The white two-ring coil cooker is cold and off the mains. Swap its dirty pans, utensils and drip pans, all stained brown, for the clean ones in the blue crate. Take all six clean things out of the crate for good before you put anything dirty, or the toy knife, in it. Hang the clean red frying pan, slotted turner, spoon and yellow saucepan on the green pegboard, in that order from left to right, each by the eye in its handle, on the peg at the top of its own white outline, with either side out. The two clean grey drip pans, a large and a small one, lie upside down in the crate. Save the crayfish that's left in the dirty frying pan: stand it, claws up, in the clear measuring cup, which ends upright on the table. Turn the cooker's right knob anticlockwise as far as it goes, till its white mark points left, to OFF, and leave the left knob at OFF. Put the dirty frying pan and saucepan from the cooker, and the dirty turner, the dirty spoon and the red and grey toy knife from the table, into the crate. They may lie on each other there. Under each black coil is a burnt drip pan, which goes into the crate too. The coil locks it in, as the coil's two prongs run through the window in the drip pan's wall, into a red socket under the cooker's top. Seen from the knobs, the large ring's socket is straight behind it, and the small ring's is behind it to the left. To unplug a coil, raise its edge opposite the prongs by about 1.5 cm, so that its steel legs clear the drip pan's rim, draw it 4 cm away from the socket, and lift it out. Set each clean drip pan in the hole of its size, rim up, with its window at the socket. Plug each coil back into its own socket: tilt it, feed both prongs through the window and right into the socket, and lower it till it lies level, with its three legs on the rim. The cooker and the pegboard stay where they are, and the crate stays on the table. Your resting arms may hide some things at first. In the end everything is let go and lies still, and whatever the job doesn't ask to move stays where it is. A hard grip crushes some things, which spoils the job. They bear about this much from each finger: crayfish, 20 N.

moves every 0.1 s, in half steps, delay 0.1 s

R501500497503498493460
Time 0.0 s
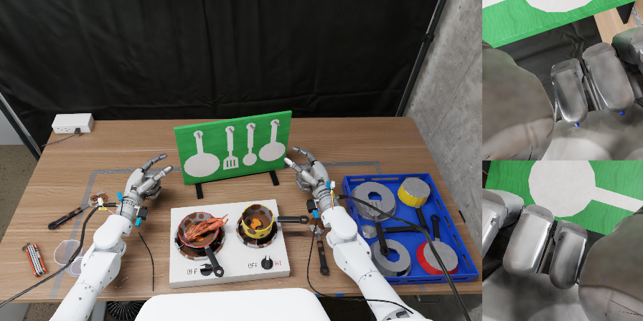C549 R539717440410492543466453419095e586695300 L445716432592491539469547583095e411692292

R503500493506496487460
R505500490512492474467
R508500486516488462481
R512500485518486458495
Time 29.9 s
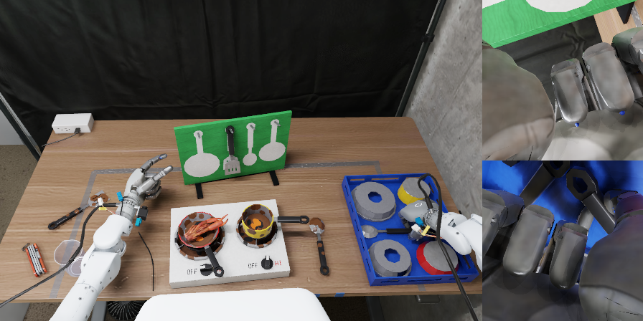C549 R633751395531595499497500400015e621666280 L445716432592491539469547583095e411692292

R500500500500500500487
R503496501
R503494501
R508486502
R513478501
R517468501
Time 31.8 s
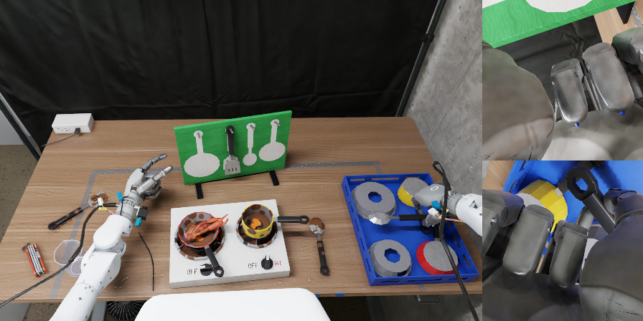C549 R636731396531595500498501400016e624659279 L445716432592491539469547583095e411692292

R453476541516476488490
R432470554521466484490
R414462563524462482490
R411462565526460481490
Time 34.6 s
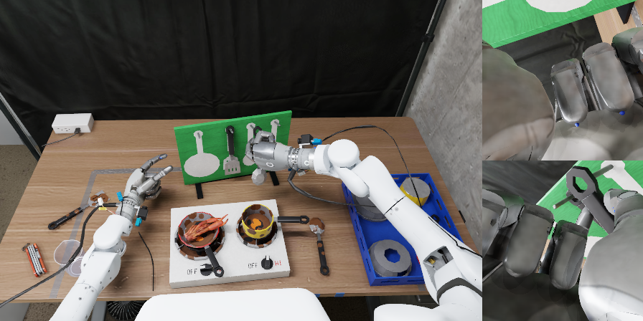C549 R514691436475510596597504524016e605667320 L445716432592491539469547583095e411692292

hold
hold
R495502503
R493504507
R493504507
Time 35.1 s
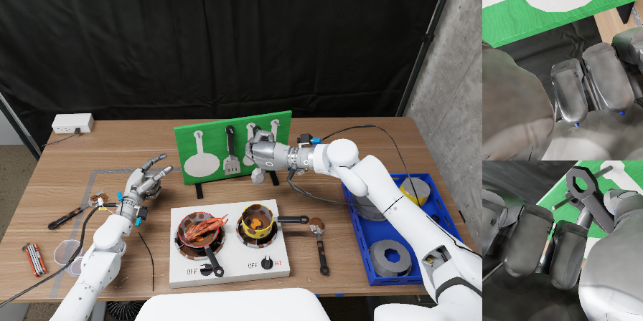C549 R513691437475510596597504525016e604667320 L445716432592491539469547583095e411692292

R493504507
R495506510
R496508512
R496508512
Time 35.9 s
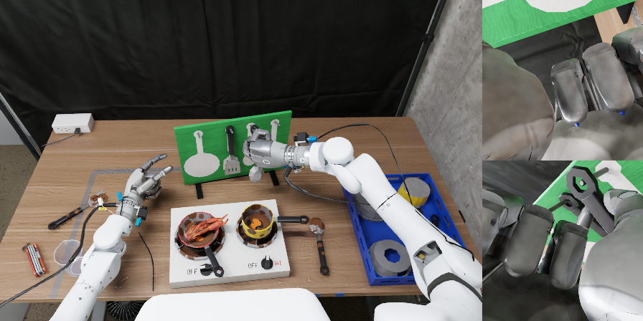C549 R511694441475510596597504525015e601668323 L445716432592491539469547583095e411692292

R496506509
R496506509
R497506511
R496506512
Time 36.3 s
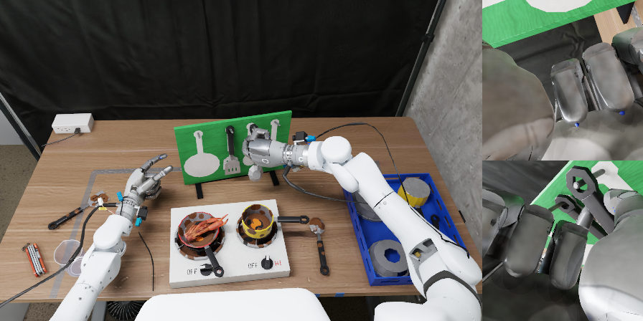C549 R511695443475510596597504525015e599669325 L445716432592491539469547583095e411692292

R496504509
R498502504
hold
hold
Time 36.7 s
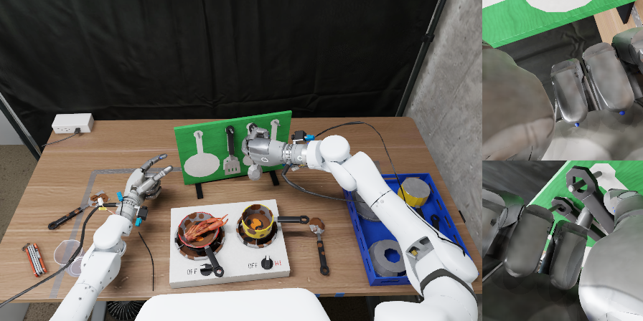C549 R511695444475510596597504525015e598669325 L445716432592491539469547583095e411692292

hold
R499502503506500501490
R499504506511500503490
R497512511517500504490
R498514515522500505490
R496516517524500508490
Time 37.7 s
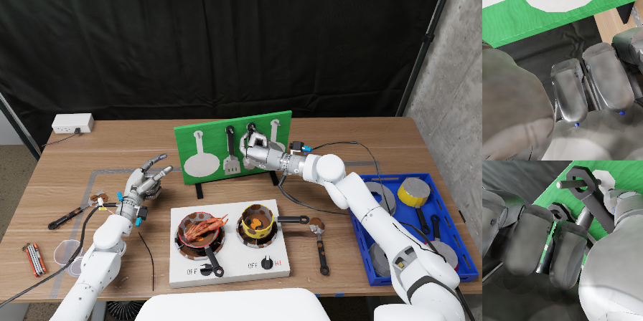C549 R509697449474482595596502527015e592676324 L445716432592491539469547583095e411692292

R502506503500502500519
R501502502500502500513
hold
hold
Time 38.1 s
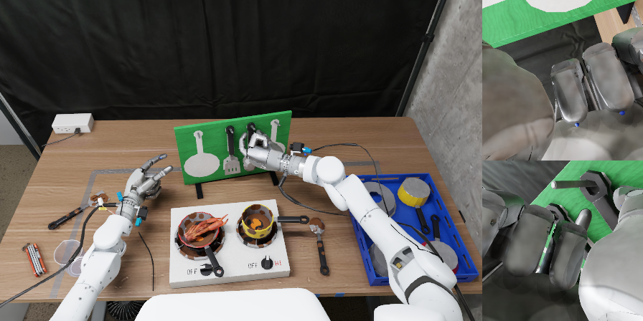C549 R510698449475481595597502526030e592677324 L445716432592491539469547583095e411692292

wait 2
R503502489
R504504481
R512508462
R516508447
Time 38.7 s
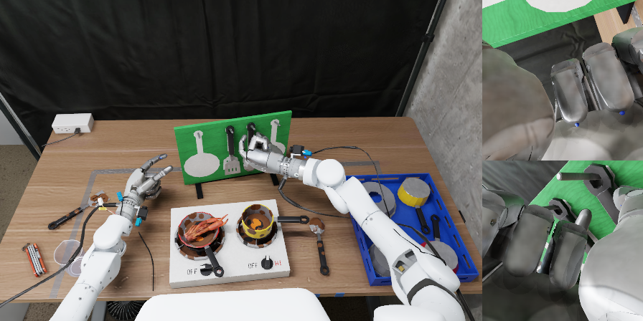C549 R510698445475481595597502526030e595677321 L445716432592491539469547583095e411692292

R518510439e549492457
R518510439e549488457
R511510450
R505510464
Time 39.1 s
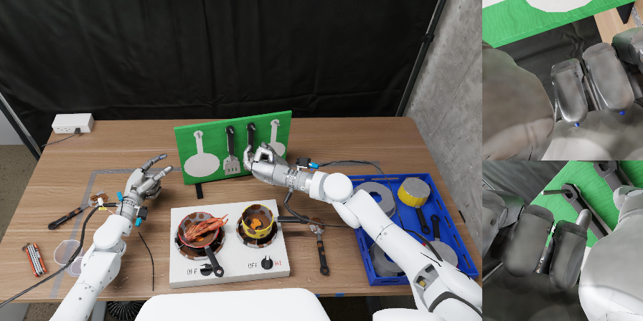C549 R513699434475481595597502526030e602676314 L445716432592491539469547583095e411692292

R505504485
R505500497
R504498502
R504498502
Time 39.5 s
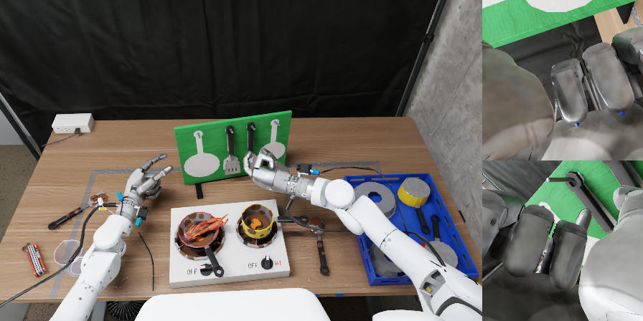C549 R513700432475481595597502526030e604676311 L445716432592491539469547583095e411692292

R504498502
R504498502
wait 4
R510494494501504506500
R519488486503508512500
R536478468508514524500
R551470456511518533500
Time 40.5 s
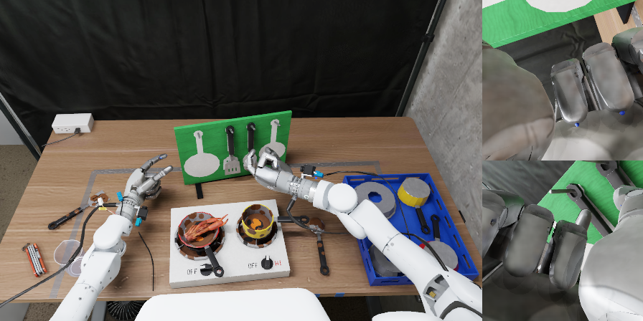C549 R518696430484475596597511520030e606677306 L445716432592491539469547583095e411692292

R560474448512522537500
R563476446510524539500
R559476447508524540500
R557476448508524540500
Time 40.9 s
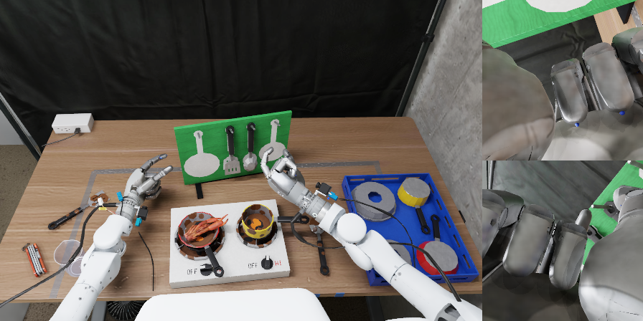C549 R531688421509466593593537505030e607681294 L445716432592491539469547583095e411692292

R552480451508524540500
R552482455507524541500
R554490462506524543500
R553496467506526543500
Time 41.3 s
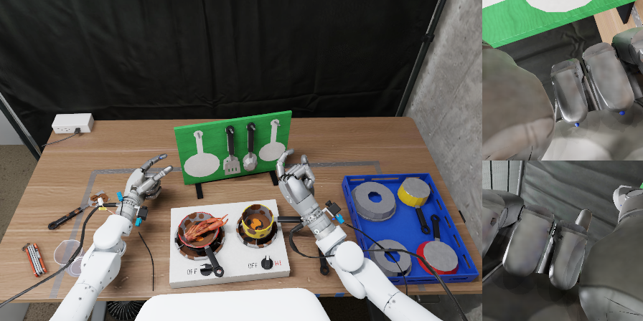C549 R543682412536466587577563493030e602688285 L445716432592491539469547583095e411692292

R552508474503526543500
R554512478501526542500
R554514480501526542500
R552516481502524544500
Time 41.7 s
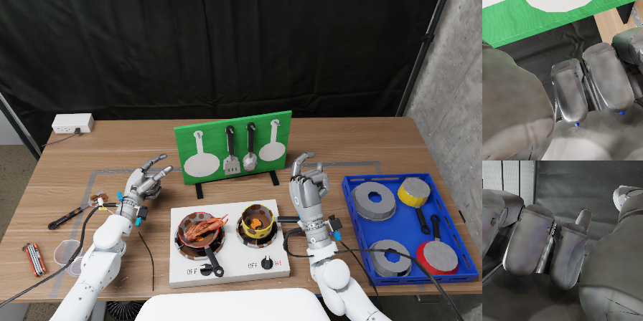C549 R554684408560480577552583481030e591697279 L445716432592491539469547583095e411692292

R551520484501524542500
R554520488499526543500
R554520488499526543500
R554518488499524543500
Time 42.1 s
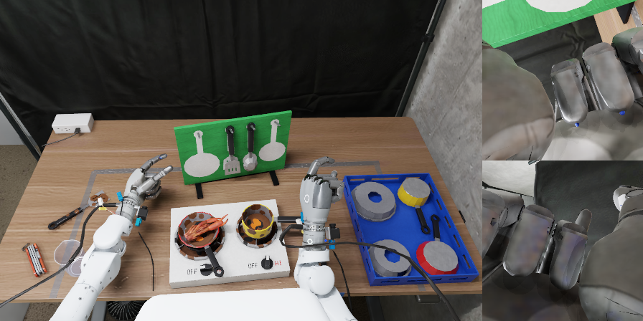C549 R566688405576501565520595475030e579702277 L445716432592491539469547583095e411692292

R554520488497524544500
R553516486497524544500
R554514488497524544500
R555516489497524544500e440508498
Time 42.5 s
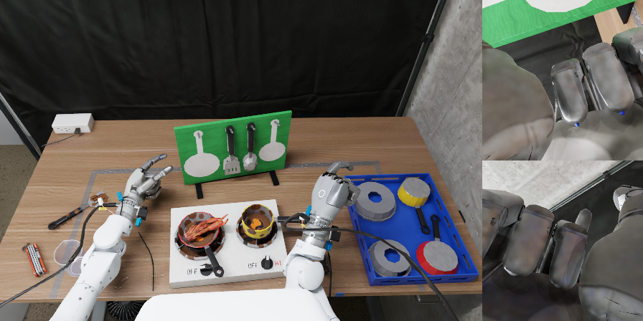C549 R577693402582528550485594471030e569705276 L445716432592491539469547583095e411692292

R554518492497522544500e442506501
R558524492497524544500
R560526493497524544500
R559524496495522545500
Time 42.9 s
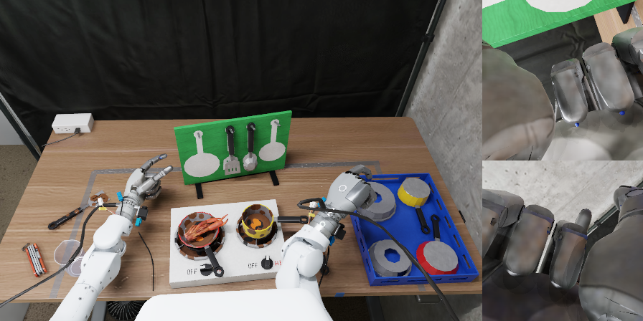C549 R588699401575556536451583473030e559705278 L445716432592491539469547583095e411692292

R562530501495520545500
R566536503497522544500
R568544507496522543500
R570548510496520543500
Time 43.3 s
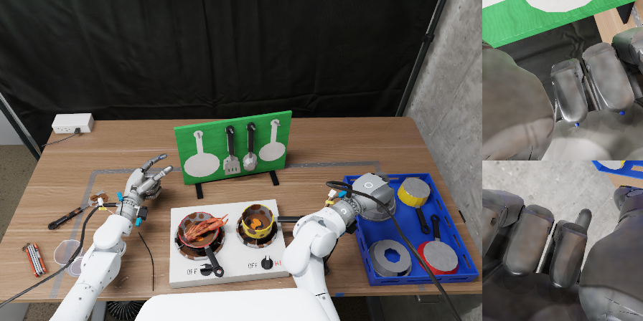C549 R601709401557579522424561478030e556705284 L445716432592491539469547583095e411692292

R576554511494520544500
R578554512494522544500
R581556513496522543500
R581560513496520543500
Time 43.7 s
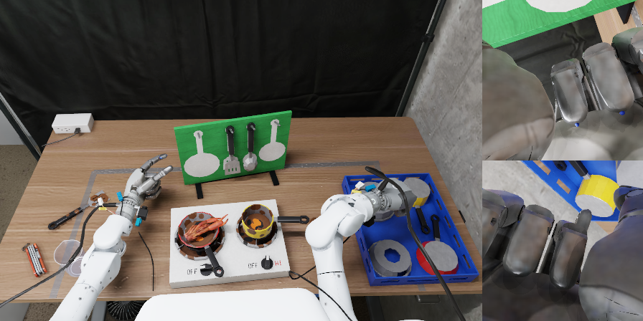C549 R614724403530595512406531487030e558703295 L445716432592491539469547583095e411692292

R582558510495520541500
R582554510494520539500
R562536508496514528500
R545522507497510518500
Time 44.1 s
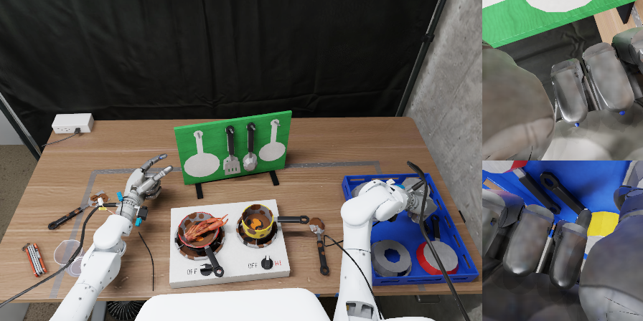C549 R628736404504600506400504498030e563699305 L445716432592491539469547583095e411692292

R520510506499506510500e499490522
R509500504e492496510
hold
hold
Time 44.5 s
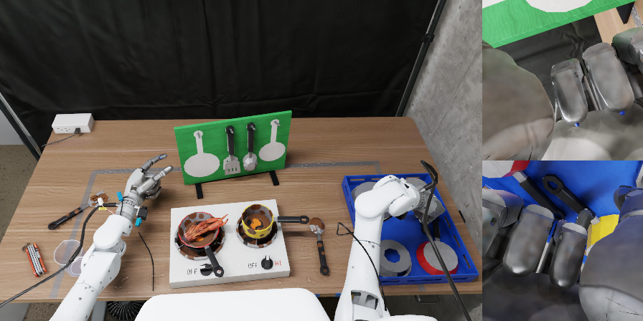C549 R631737405499600505400499500030e564697309 L445716432592491539469547583095e411692292

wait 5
R509504506
R519508512
R540514522500498500500
R557518530
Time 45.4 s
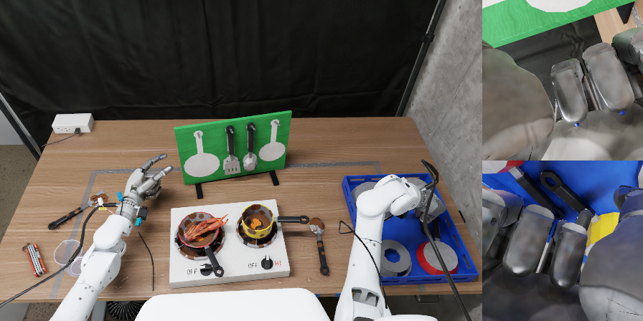C549 R634739408499600505400499499030e565696312 L445716432592491539469547583095e411692292

R564524531
R560528531
R540534522
R525536513500500500500
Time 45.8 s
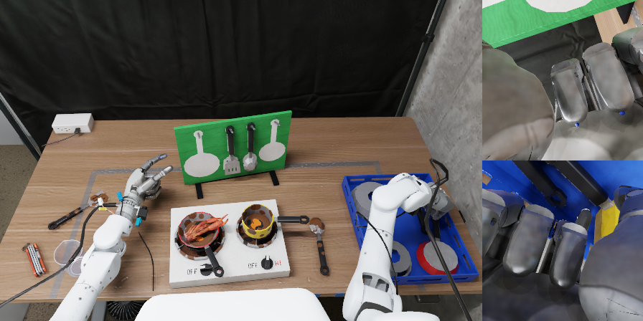C549 R645745414500600506400500499030e569692317 L445716432592491539469547583095e411692292

R509532506
R506524501
R503512501
R500504500
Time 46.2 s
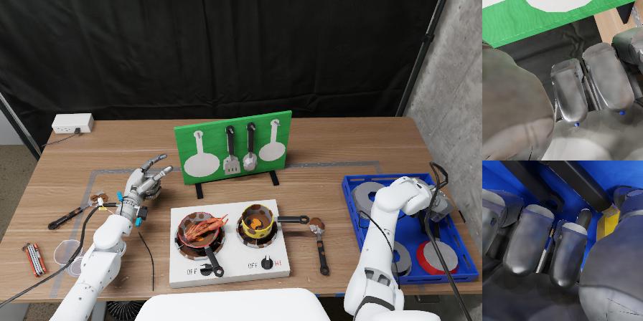C549 R647750415500600505400500499030e570690319 L445716432592491539469547583095e411692292

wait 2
R499504498
R499506498
R499508498
R499510498
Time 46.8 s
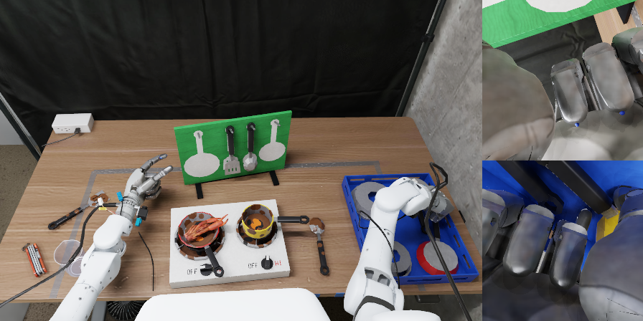C549 R647750415500600506400500499030e570690319 L445716432592491539469547583095e411692292

R499510498
R499510498
R500500500
R500500500
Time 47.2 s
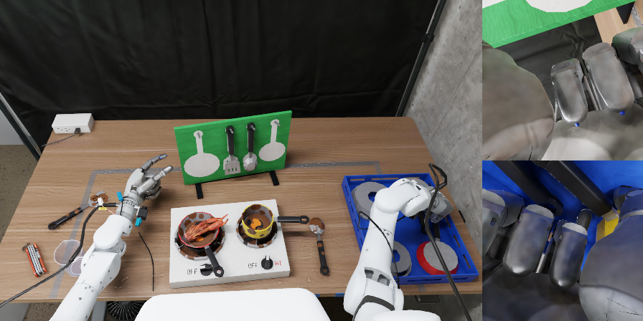C549 R647751415500600506400501499030e570690319 L445716432592491539469547583095e411692292

hold
hold
R500500500500500500469
R500500500500500500469
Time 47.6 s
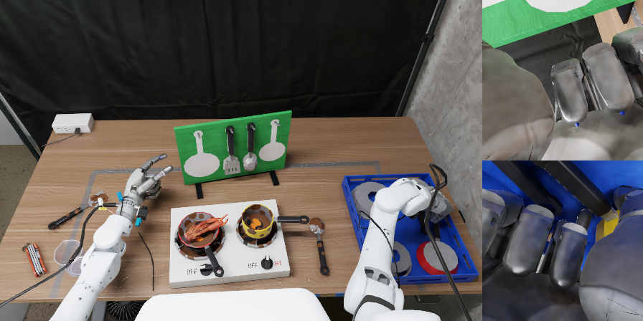C549 R647751415500600506400500499016e570690320 L445716432592491539469547583095e411692292

R500502500500500500486
R502500499500500500486
R500500500500500500486
R500500500
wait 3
R501488497
R501476497
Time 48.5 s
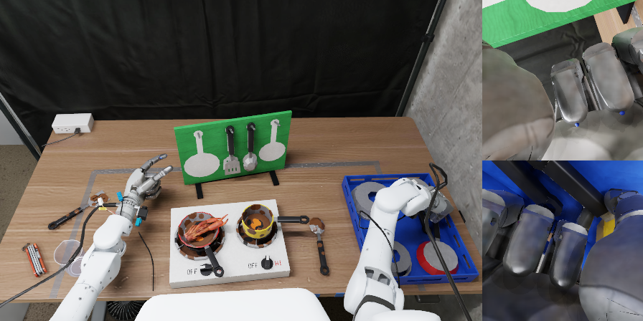C549 R647751415499600505400499499016e570690319 L445716432592491539469547583095e411692292

R502450496
R502430496
R494420499504496488490
R485422502506492480490
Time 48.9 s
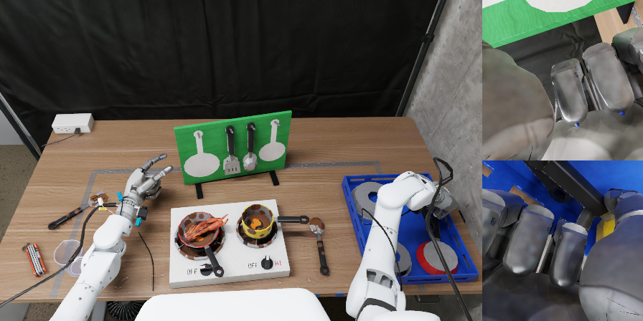C549 R647739413502600506400502499016e570692316 L445716432592491539469547583095e411692292

R463434505507484470490
R449442506509478461490
R439450505508476457490
R438454503508476457490
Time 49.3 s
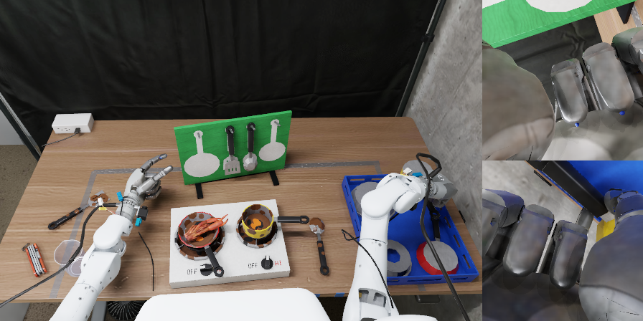C549 R640725415527595514405529487016e568698306 L445716432592491539469547583095e411692292

R437454504508474457490e499526430
R438454503507474455490e507520432
R441454504507474455490
R439456505508474457490
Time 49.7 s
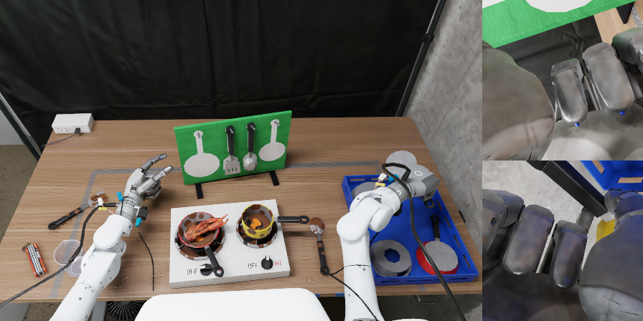C549 R628715416552581527422558475016e567702293 L445716432592491539469547583095e411692292

R441458504507474455490
R440460502506474456490
R441466504506474456490
R441470504506474456490
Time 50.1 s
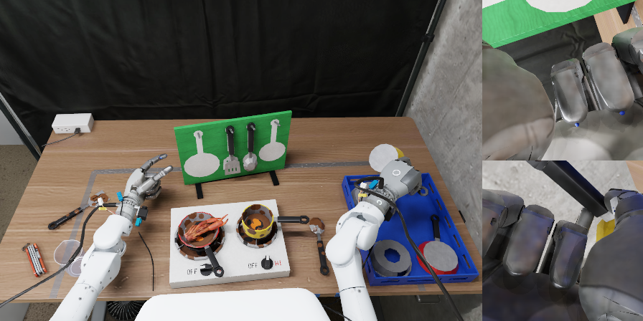C549 R617705418568560542450580468016e571704283 L445716432592491539469547583095e411692292

R443480503504472457490
R443482503504472457490
R444482505504472457490
R444484505502472458490
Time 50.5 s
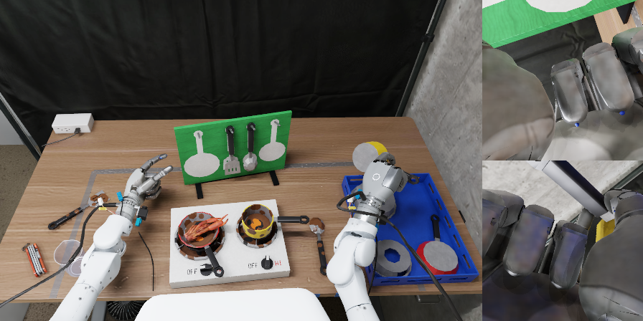C549 R606699419573536558483592465016e577703277 L445716432592491539469547583095e411692292

R444484505501472457490
R444486505501470457490
R442486506501470460490
R445486506499470458490
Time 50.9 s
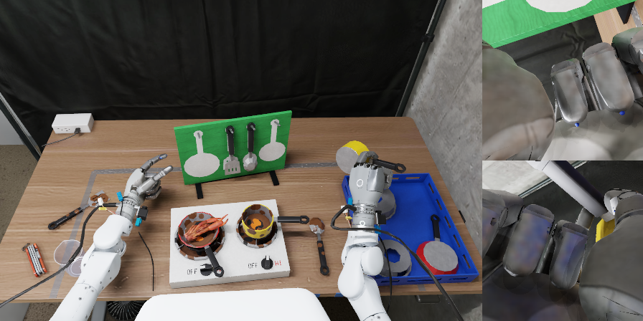C549 R594696420567513573519592466016e587699275 L445716432592491539469547583095e411692292

R442484506498468459490e564466500
R445482506496468460490
R440478507496468460490
R438478506495468458490
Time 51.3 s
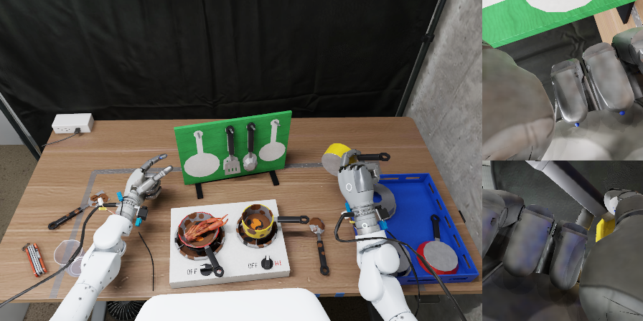C549 R582693422550498587552581472016e599692275 L445716432592491539469547583095e411692292

R439480505493468459490
R440478507493468462490
R440480507493468462490
R439480508490468461490
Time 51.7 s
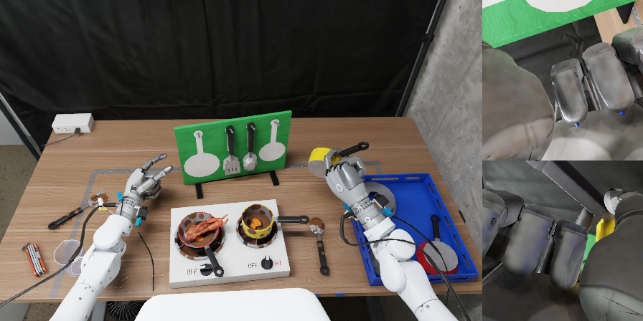C549 R570691423527494596577561482016e610681278 L445716432592491539469547583095e411692292

R438484511487468461490
R436486512487468464490
R435494510483468466490
R433502509480468465490
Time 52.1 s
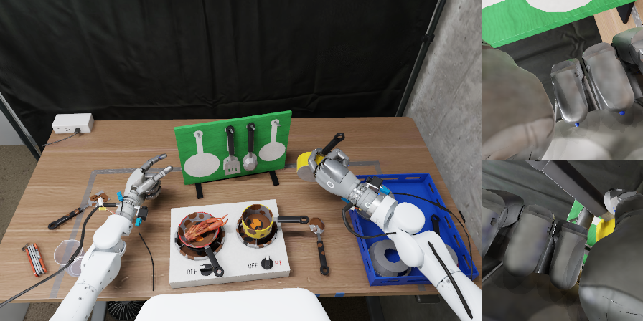C549 R557692424504502600593537496016e618670287 L445716432592491539469547583095e411692292

R432504512480468465490
R429504514479470466490
R428504517476472470490
R426502518475474471490
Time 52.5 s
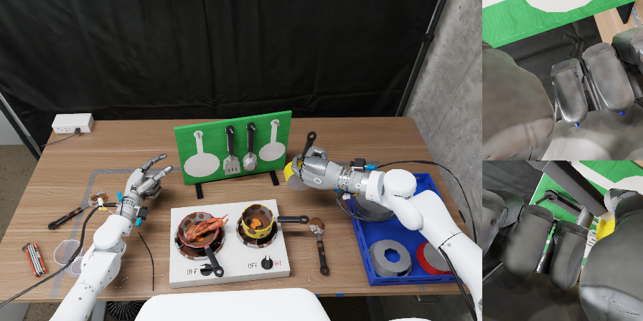C549 R544698425485523596598514512016e618662301 L445716432592491539469547583095e411692292

R435502529481478477490
R442498536487482482490
R461502543492490491490
R473502548498496497490e468486558
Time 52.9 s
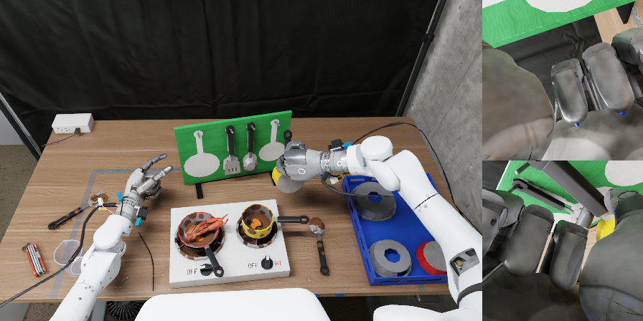C549 R534701431478537590597503522016e611661317 L445716432592491539469547583095e411692292

R486504537e481484538
R491504527
R495500515
R496498505
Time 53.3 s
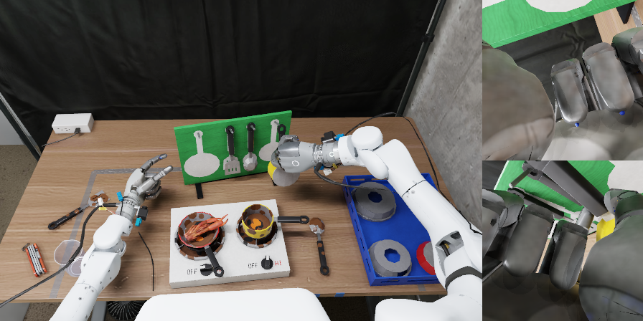C549 R532703436478537590597503522016e608659323 L445716432592491539469547583095e411692292

R497498502
R496498500
R497496499
R497496499
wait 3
R499500506497498499490
R499502510496498500490
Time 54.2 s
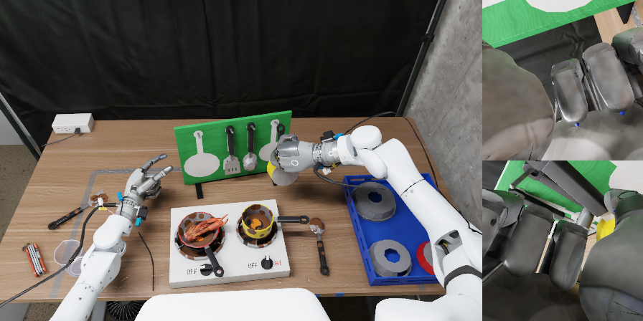C549 R532702436477538590597503523016e607659324 L445716432592491539469547583095e411692292

R500504514
R499508513
R497510511e496486512
R498506508e500482512
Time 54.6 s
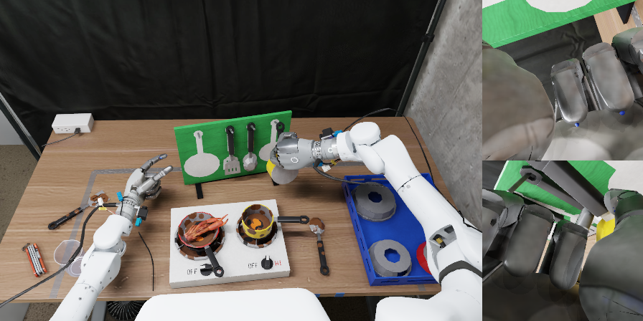C549 R531703439477539589597504524016e605659326 L445716432592491539469547583095e411692292

R505508511
R501508513
R497510514
R495508508
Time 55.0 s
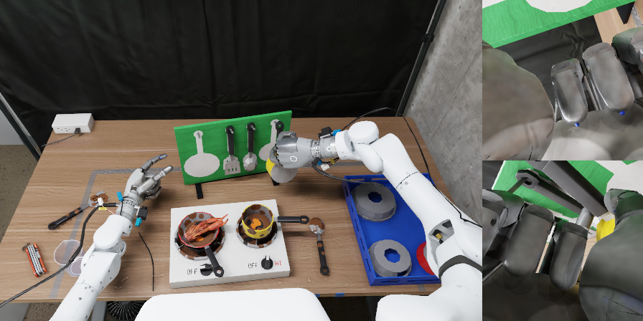C549 R531704441477539589597503523016e604657328 L445716432592491539469547583095e411692292

R498506508
R497508511e496486512
R499510513e495484515
R504508510
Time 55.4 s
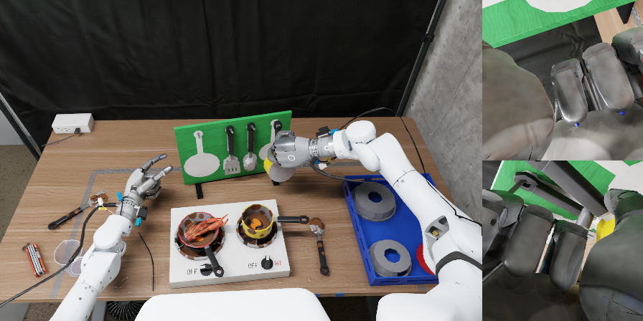C549 R530706443477539589597504524016e603656330 L445716432592491539469547583095e411692292

R503504505
hold
hold
hold
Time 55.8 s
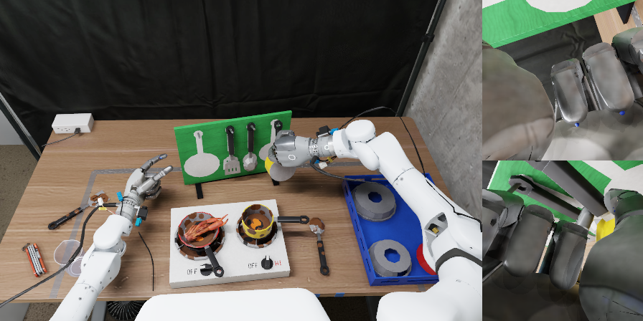C549 R531706444477539589597503523016e603656331 L445716432592491539469547583095e411692292

hold
R498502504503500501490
R497504507506500501490
R497510511511500503490
R499514517517502504490
R498518520519502504490
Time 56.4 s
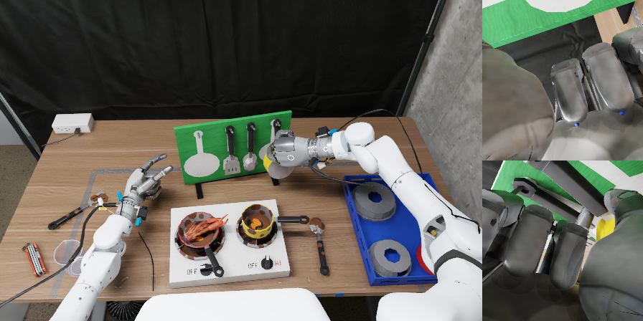C549 R530706446476530592597503524016e602657330 L445716432592491539469547583095e411692292

R497518518519500504490e493514497
R497516518518500505490e493512500
R500518519518500503490
R500514514513502501490
